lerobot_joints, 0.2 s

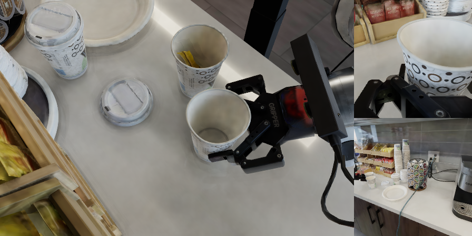R joints 23 49 14 -91 -94 106 -44, 710 213 55, 67 -66 -34, -70 -71 0, 76. Camera 914 318 553, -35 -29 -89, -63 77 0
{"j1.pos": 22.7, "j2.pos": 48.7, "j3.pos": 13.6, "j4.pos": -90.9, "j5.pos": -94.0, "j6.pos": 105.8, "j7.pos": -43.8, "grip.pos": 86}

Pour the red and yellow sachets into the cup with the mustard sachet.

{"j1.pos": 24.1, "j2.pos": 50.4, "j3.pos": 12.8, "j4.pos": -88.5, "j5.pos": -93.0, "j6.pos": 104.7, "j7.pos": -44.4, "grip.pos": 87}
